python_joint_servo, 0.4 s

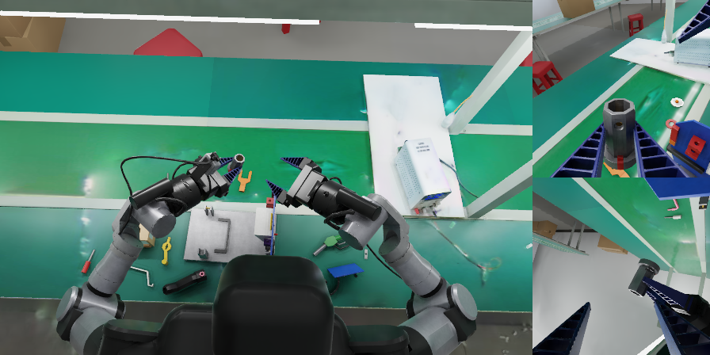R joints -30 -49 20 -124 -57 45 74, 459 -40 319, 60 66 -45, -80 53 -29, 69. L joints -22 40 -12 -114 62 42 115, 494 73 288, 66 -70 -29, -75 -65 -13, 30. Camera 30 -11 1227, 41 0 -91, 3 -100 1
right.servo_j([-0.532, -0.864, 0.353, -2.162, -0.994, 0.791, 1.286])
right.gripper.move(0.069)
left.servo_j([-0.388, 0.701, -0.204, -1.991, 1.083, 0.726, 2.013])
left.gripper.move(0.030)

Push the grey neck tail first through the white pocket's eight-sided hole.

right.servo_j([-0.370, -0.917, 0.316, -2.261, -0.863, 0.703, 1.185])
right.gripper.move(0.070)
left.servo_j([-0.509, 0.663, -0.200, -1.892, 1.180, 0.883, 1.803])
left.gripper.move(0.000)
